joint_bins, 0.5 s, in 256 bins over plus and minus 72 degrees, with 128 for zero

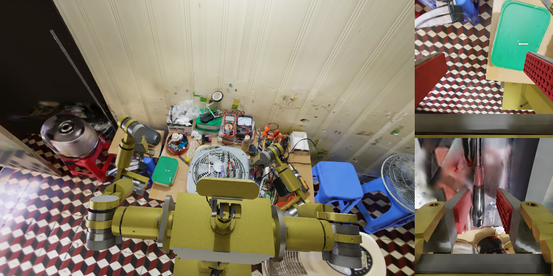R joints -72 94 -126 91 9 -95 44, 502 -233 25, 17 16 -97, 9 98 17, 31. L joints -123 -84 107 -117 -24 143 -32, 419 431 228, 4 0 -100, 0 -100 0, 83. Camera -167 38 1352, 55 3 -83, 7 -100 0

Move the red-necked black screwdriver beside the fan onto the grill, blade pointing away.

126 128 125 129 121 129 132 73 128 128 128 128 128 128 128 255
